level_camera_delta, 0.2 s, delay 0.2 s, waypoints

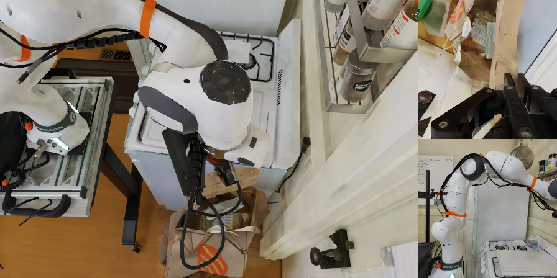R 26 649 249, 2 100 2, -35 -1 94, 9. Camera 909, 0 89 46, 100 0 0

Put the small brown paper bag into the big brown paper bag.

R524613491498495502492
